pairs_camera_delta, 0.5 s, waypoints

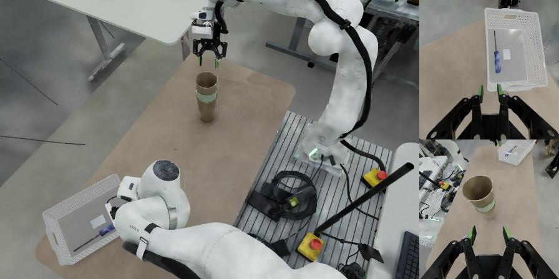R -6 -312 1162, -10 94 32, -95 -18 26, 67. L -255 265 940, -43 56 71, -54 -79 29, 39. Camera 1056, 0 -51 -86

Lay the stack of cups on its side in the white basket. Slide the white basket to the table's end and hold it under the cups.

R: position x=-2 y=+77 z=+101 rotation rx=-29.6 ry=-14.1 rz=-2.1 grip=+15 | L: position x=+0 y=+2 z=-1 rotation rx=+0.1 ry=-0.3 rz=+0.1 grip=+1
